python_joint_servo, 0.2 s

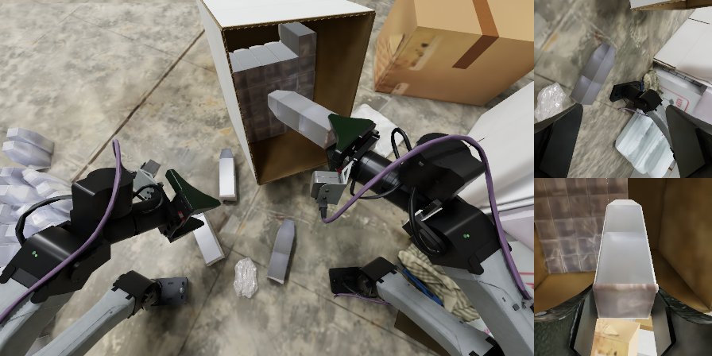R joints 26 53 60 -22 -17 -85, 293 -152 365, 71 67 -23, 28 4 96, 49. L joints -28 50 53 -46 21 -68, 172 115 240, 43 -64 -64, 30 -56 77, 87. Camera 54 -6 728, 37 -4 -93, -5 -100 3
right.servo_j([0.450, 0.921, 1.056, -0.380, -0.296, -1.480])
right.gripper.move(0.049)
left.servo_j([-0.489, 0.872, 0.928, -0.808, 0.374, -1.181])
left.gripper.move(0.087)

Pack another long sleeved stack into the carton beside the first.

right.servo_j([0.488, 1.010, 1.111, -0.233, -0.090, -1.512])
right.gripper.move(0.007)
left.servo_j([-0.558, 0.869, 0.841, -0.901, 0.147, -1.129])
